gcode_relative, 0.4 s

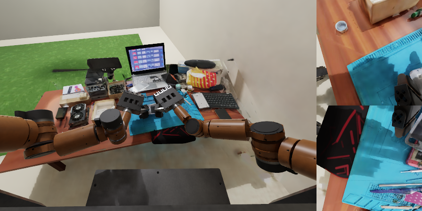R 689 -27 38, 4 2 -100, -99 16 -4, 89, tips -94 -64 157, -131 -157 152, -107 -178 151, -37 -90 43, -19 -109 35. L 674 119 34, 3 0 -100, 88 47 3, 65, tips -92 68 153, -122 146 149, -87 154 152, -37 90 42, -18 109 35. Base. Camera 95 -1 711, 68 0 -73, -1 -100 0

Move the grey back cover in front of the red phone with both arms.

T1 G91 G1 X0.5 Y0.7 Z-4.1 A0.0 B0.0 C0.0 S88.5
T2 G91 G1 X0.0 Y0.0 Z0.0 A0.0 B0.0 C0.0 S63.7
